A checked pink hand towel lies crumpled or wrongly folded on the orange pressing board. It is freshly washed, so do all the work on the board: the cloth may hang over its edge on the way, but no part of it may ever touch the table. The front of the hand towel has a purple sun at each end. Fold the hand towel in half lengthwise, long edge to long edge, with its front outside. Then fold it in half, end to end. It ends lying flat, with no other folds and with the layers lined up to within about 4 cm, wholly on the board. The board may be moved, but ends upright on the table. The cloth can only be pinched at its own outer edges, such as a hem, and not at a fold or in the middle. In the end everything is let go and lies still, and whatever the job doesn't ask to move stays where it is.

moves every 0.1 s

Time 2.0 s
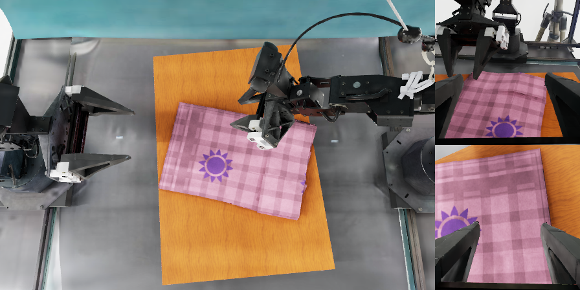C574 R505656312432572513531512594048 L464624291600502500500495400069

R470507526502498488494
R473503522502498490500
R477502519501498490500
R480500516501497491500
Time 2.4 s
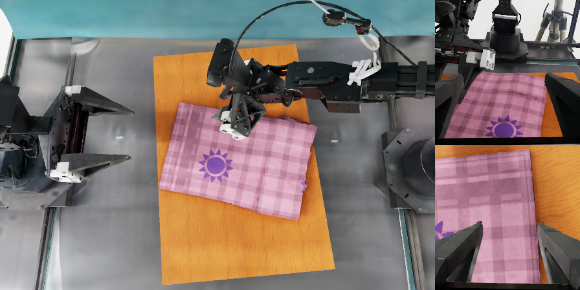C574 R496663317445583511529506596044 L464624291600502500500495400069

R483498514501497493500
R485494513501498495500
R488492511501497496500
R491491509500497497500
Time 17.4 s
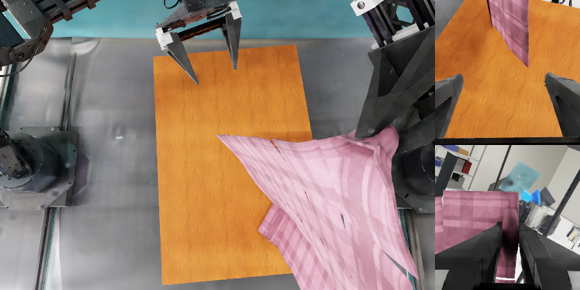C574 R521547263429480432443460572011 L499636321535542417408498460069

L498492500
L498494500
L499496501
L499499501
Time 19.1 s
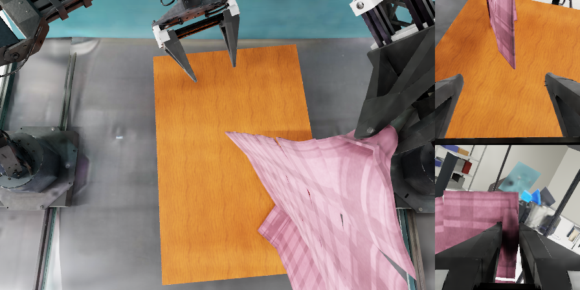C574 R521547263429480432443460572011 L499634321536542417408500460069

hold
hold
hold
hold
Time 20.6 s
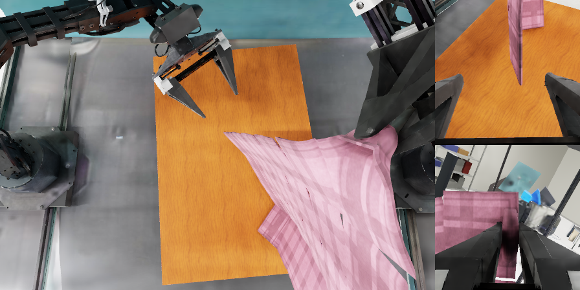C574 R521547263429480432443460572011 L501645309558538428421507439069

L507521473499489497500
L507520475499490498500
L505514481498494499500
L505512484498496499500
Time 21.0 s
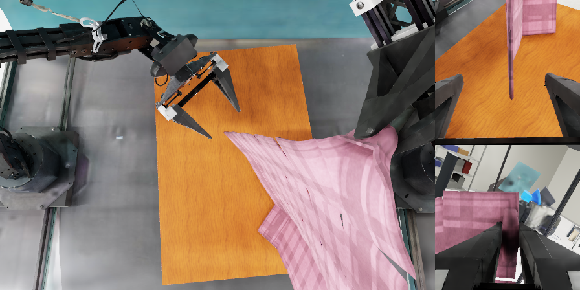C574 R521547263429480432443460572011 L503650302567535435429509431069

L506511486
L506511486499498500500
L506510485
L504510487499499500500
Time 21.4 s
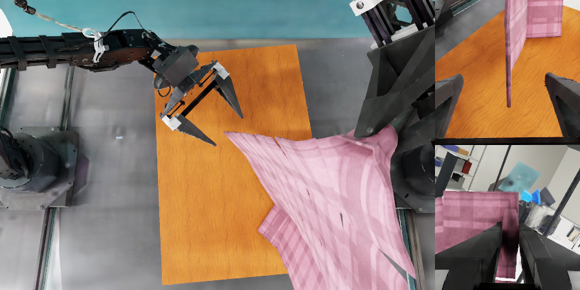C574 R521547263429480432443460572011 L505652299571534438431510428069

L503508489
L504507491
L504507491
L504506491
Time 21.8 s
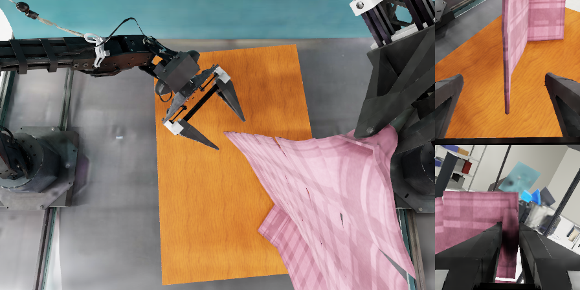C574 R521547263429480432443460572011 L506653298572533439433511427069

L504508491
L503509492
L503508493
L503508495499501502460
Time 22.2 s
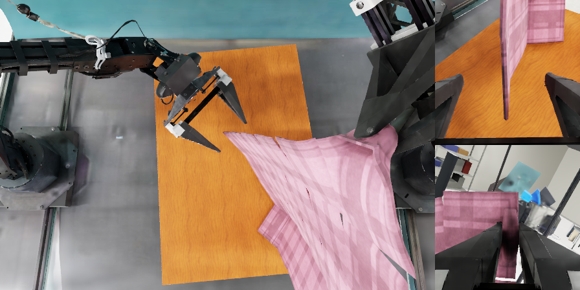C574 R521547263429480432443460572011 L507653297572533439433511427062

L503508495499501502460
L502508494499502502460
L502507495499502502464
L501506495499501501477
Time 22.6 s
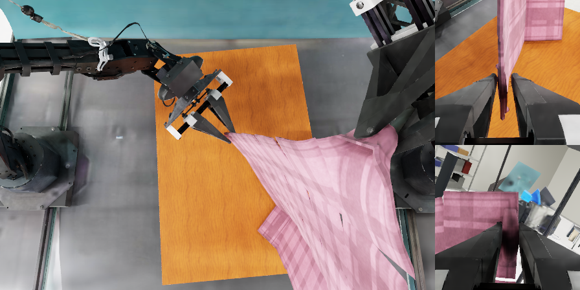C574 R521547263429480432443460572011 L507654296571534438432510427010

L502503498499501501492
L501501499500500501492
L501500500500500500492
hold
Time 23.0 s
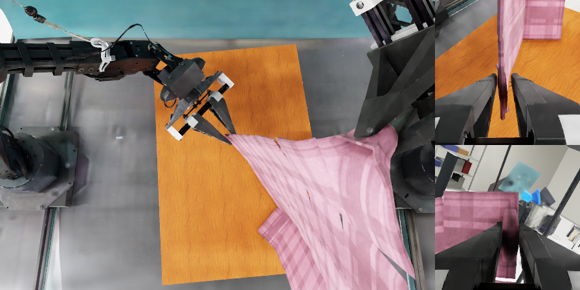C574 R521547263429480432443460572011 L507655296570534438432509428010

hold
hold
hold
R493501491507499500491 L489485511507502503492
R486502482514498499491 L478471521514505507492
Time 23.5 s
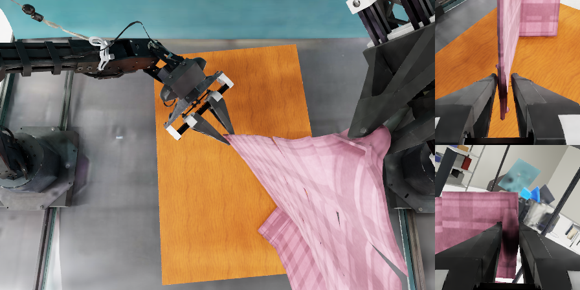C574 R519547263429483432443457570011 L505653296567539437429509430010

R482504475519496499491 L471458530519506508492
R482505471520495499491 L469455537521506507492
R482509472520495499491 L468456536522506508492
R481513472520496499491 L468456536521506508492
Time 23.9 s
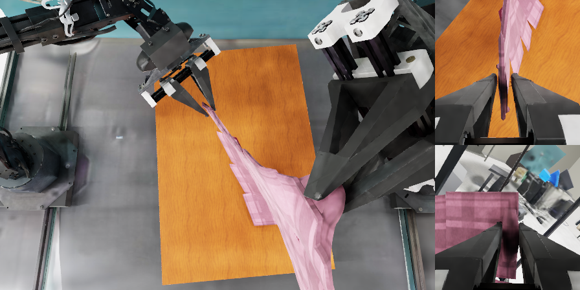C574 R512550253433501426439443555011 L495639307556560443422515439010

R481518473521496500491 L468457535521506509492
R481521474521496500491 L468458535521505509492
R481527475520496499491 L468459534521505509492
R481530476520497499491 L469459533521505508492
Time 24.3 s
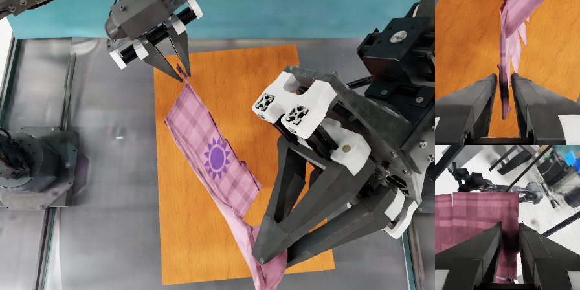C574 R504559244437521425436432535011 L485625317543578455415518451010

R480534478520497499491 L469461532521505508492
R481536479520496500491 L470462530521505509492
R480538482520496500491 L471464528520504509492
R480539485520496500491 L472468526520504510492
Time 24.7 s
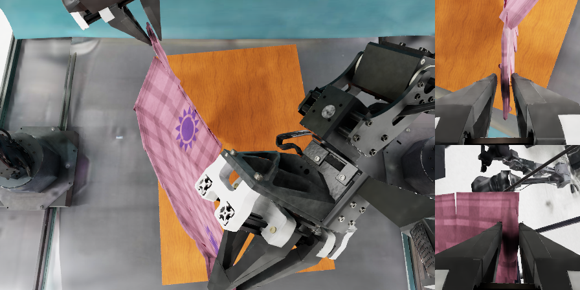C574 R496574237441540430433427515011 L474611326531591473409520463010

R479539487520496500491 L474471523520504510492
R479539489520496500491 L476471520520505510492
R478538491520496501491 L477472517519506510492
R478538492520496501491 L477473516519506510492
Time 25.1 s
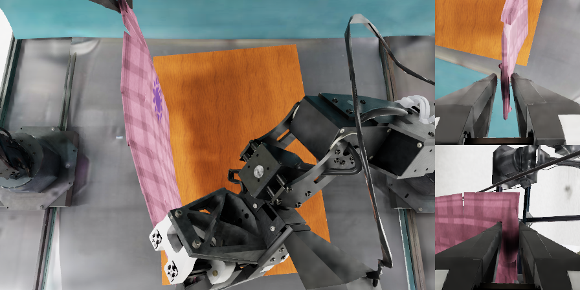C574 R487591233445557439432427493011 L465600332518598493405516474010

R488522494513497501491 L485484511513503507492
R497507497506498501491 L493496506506501504492
R503497498 L499504505
R504498498 L500508505
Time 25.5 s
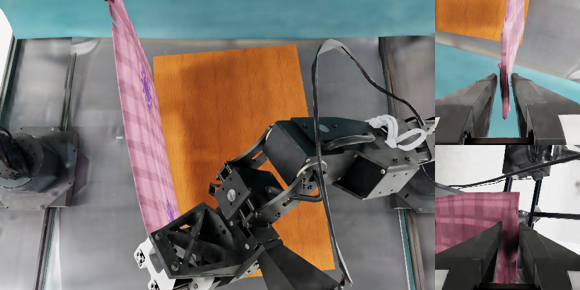C574 R484597232447562442432428486011 L463598333514599500403514478010

R505502498 L500512503
R506503498 L499513503
R518505501499500503491 L507518504
R529508503499500503491 L517524506
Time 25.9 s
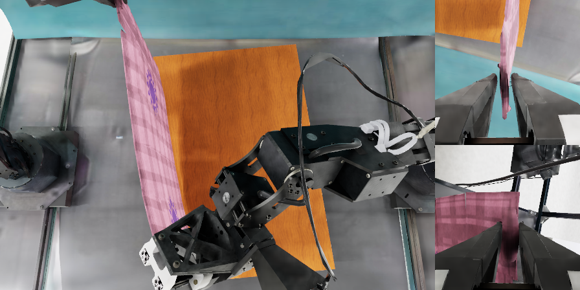C574 R485605233448563443431429485011 L465603334514599500404513477010

R537509506499500504491 L526528508
R541512506499500503491 L533530509
R542513507 L534532510501499498492
R542514508500500500491 L534531510502499494492
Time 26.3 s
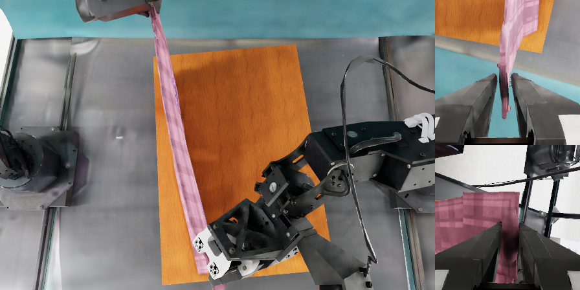C574 R496611235447562442432429485011 L474611336515599501404515478010

R543515509 L535530511503498492492
R544516507500500499491 L536529511503498492492
R554520510 L546532512502499492492
R563525513500500499491 L556536514502499492492
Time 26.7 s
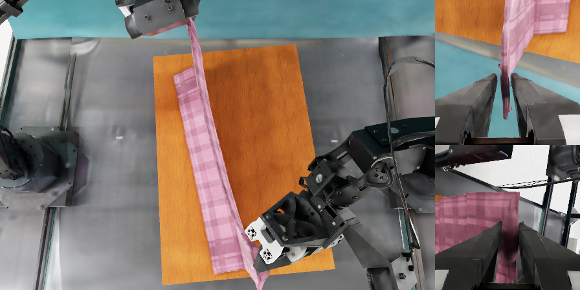C574 R514620239449564443430431484011 L490622340526596504406526478010

R577528517500500498491 L571539518502499492492
R587531521 L583536520503499490492
R575528518501500498491 L571529518503499490492
R559525514 L555522514503499490492
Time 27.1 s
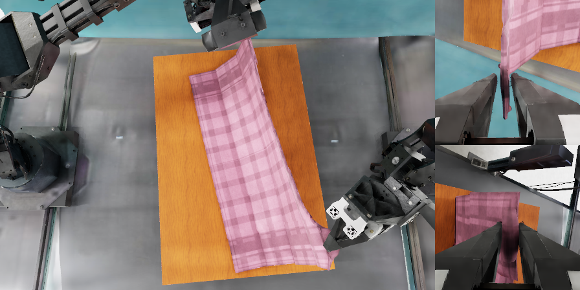C574 R540629245451565443428432484011 L515636346535594505409535479010

R521519505502500492491 L522510508504499489492
R490514498503500486491 L497504503504499488492
R459517492504501483491 L467501496504499487492
R440518486505500484491 L447499494505499487492
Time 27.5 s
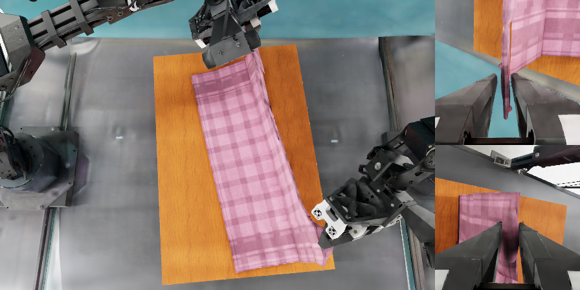C574 R535635245461574446418445483011 L514642344545589507413546481010

R432528483505499484491 L437509495505498487492
R432537482504498484491 L434522494504497487492
R440546484504499484491 L441534493503497488492
R446550485504499484491 L447539495503497488492
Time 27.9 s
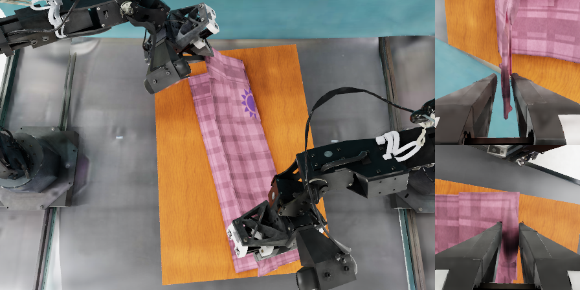C574 R511650239478584450408465481011 L493651339557581509420558484010

R459551487504498485491 L459543497503497489492
R469550489504498485491 L468543499502496489492
R481544492505498485491 L477539501502496490492
R488538494505499485491 L482533503501495490492
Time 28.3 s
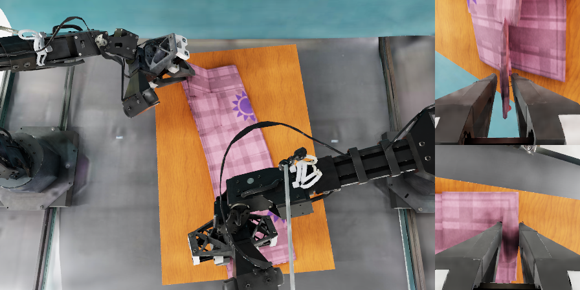C574 R500670236496589454403485480011 L484665337568572511429569488010

R495519496503498491491 L488520505500495494492
R498504497501498497491 L491511505498494498492
R500494497 L494506504498496500492
R501492498 L494506503
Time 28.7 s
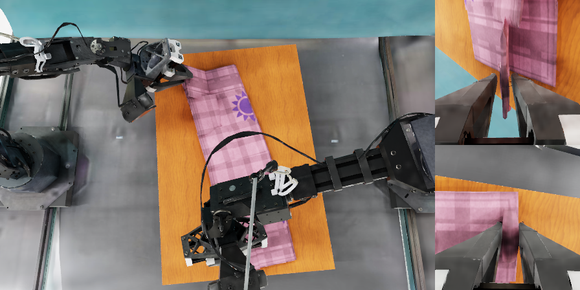C574 R499675236502590456403492479011 L483667337571569513433572485010

R501492498 L494506503
R501492498 L494506504
R501492498 L495505503
R501494498 L497503502
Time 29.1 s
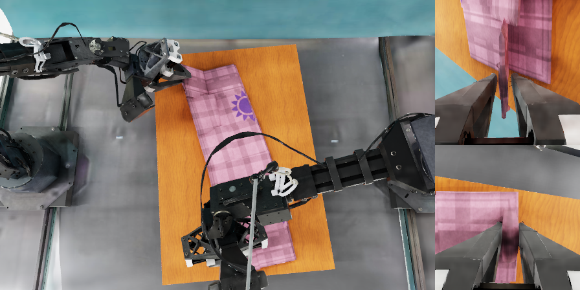C574 R499675236502590456403492478011 L482668338571569514432572484010

R501494499 L498502501
R500494500
R500495500
R500496500
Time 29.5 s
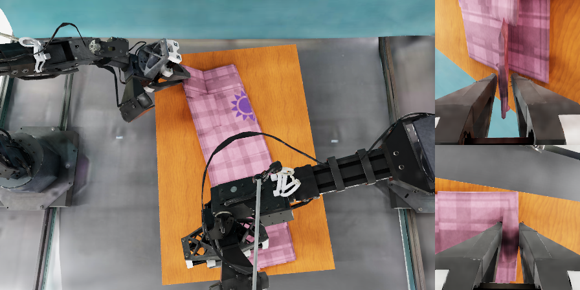C574 R499674235502590456403491478011 L482669338570570514432572484010

hold
hold
hold
hold
R501500500500500500526 L500500500500500500526
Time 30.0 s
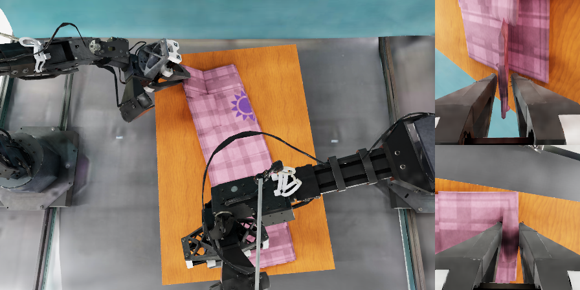C574 R499673235501590456403491478014 L482669338570570514432572484013

R500500500500500500526 L500500500500500500526
R500501500500500500518 L500500500500500500519
R501502500
hold
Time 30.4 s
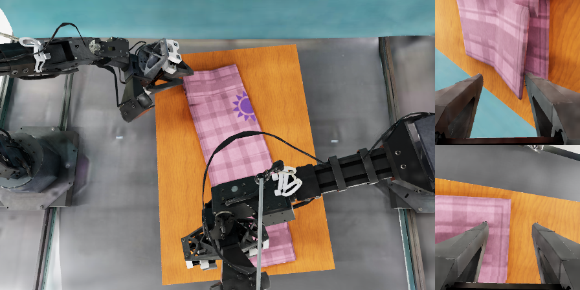C574 R499673235501590456403490478035 L482669338570570514432572484034

hold
R501502500
R501487505499508499500 L487484494
R502473509498516499500 L472467489
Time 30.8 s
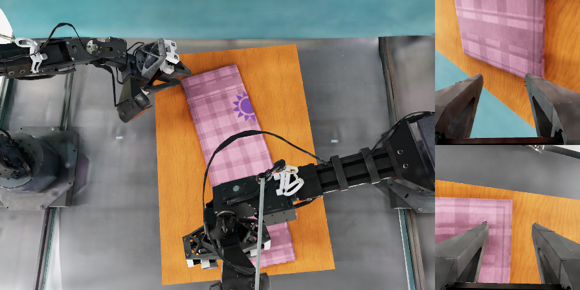C574 R500671236500590456402492483035 L479666337570570513432571483034

R501470509497518500500 L470457487501500499511
R501478508497517501500 L475459486502501499511
R501487507497516500500 L479464486502501500506
R501492505497515500500 L483463485501501500513
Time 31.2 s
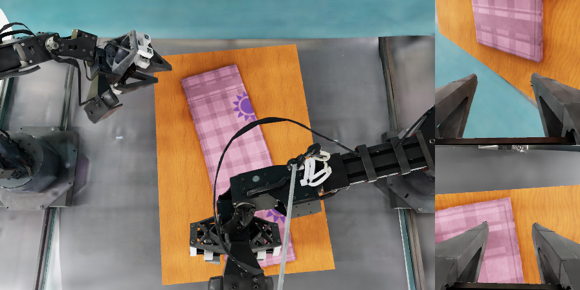C574 R501664237491588454400492503035 L470653332570570514432571483048

R501495502497515500500 L486462485501500500513
R502497501498515500500 L490458485501500499507
R501498501499510501500 L496468488
R501499500499509501500 L497468487502502498513
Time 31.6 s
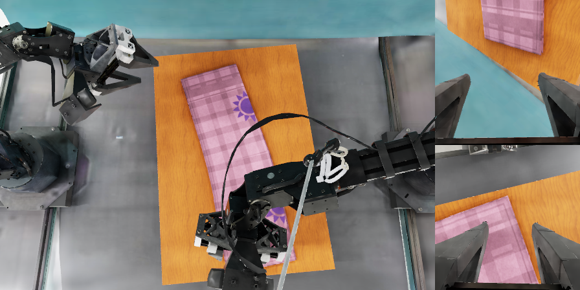C574 R502662238485587454402492518035 L465644328569571514431570482057

R503500498498511500500 L496464485501502499513
R503499499498513500500 L495457482501501498507
R502500499499509500500 L498468486
R502499498498512501505 L501481492
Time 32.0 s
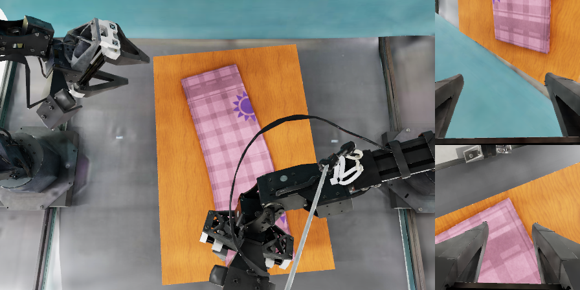C574 R503662238478587455406493533036 L463633323569571514431571483069

R504499498497517500505 L503490497
R504499498497521500500 L504492499
R505500498498521500500 L504492499
R505504497498521501500 L504493498
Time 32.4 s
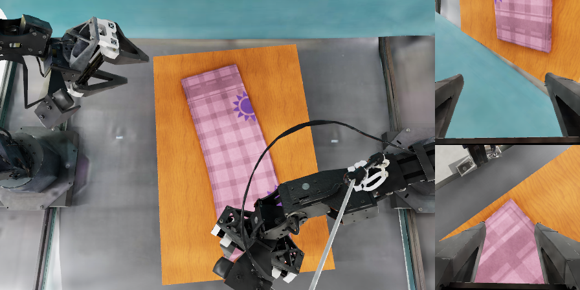C574 R506661238468585459418496557039 L463632323569570515431571483069

R505506497497520501500 L503495499
R505509498498520501500 L502497500
R505511499498521500500 L501498500
R505512498498521501500
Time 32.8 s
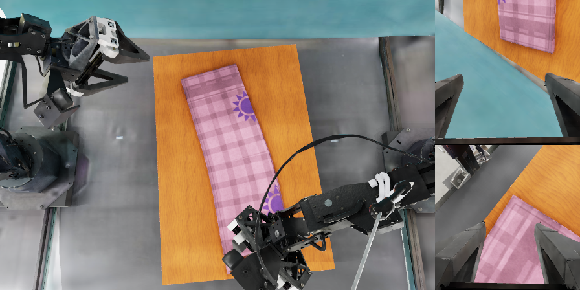C574 R509664237458584467437499577039 L463631323570570515432571484069

R505513498498520501500
R505513497498519501500
R504513498499519501500
R504513499499518501500
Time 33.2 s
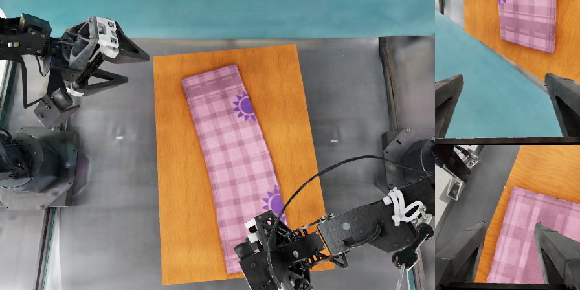C574 R511667237452584475458503591039 L463631323570570515432572484069

R503513498500517502500
R502515499500513502500
R501516499501509502500
R499519499502504501500
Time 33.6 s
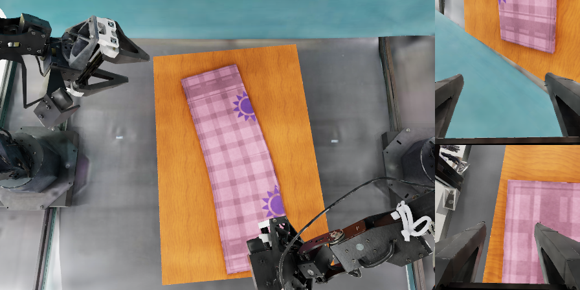C574 R513671236446582484478505598039 L463631323570570515432572484069

R498521500
R498522500
R498518500
R498517500
